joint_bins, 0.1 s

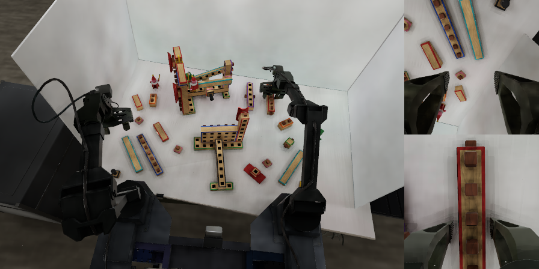R joints 0 56 -34 0 52 2, 613 -271 20, 26 0 -97, -4 -100 -1, 47. L joints 18 -29 41 -1 69 0, 226 360 254, 16 5 -99, -30 95 0, 55. Camera -197 31 996, 50 3 -87, 7 -100 1

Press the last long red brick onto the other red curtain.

128 128 128 127 128 128 12 128 128 128 128 128 128 207
